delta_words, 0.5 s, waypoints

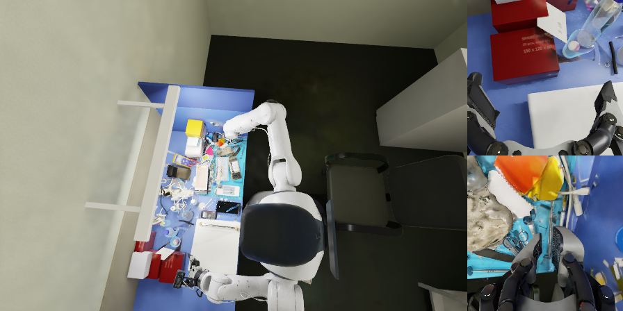R -40 1286 528, -10 99 14, 1 -14 99, 12. L -269 1139 -265, -78 59 18, 24 2 97, 121. Camera 1329, -1 95 30, 100 1 0

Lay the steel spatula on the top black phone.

R right 1 down 6 away 5 cw 1 tipleft 1
